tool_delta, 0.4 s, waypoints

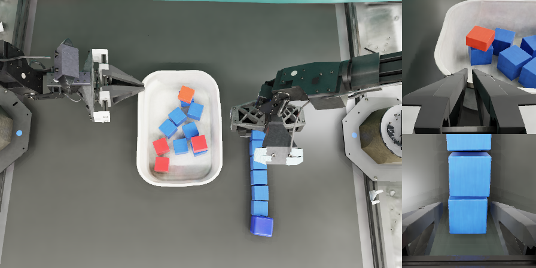R 160 654 141, 0 98 -20, -100 0 0, 42. L -119 601 235, 97 24 9, 10 -1 -100, 0. Camera 677, 4 98 21, 100 -4 0

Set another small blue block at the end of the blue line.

R516508439499499509501 L495503500499498500500
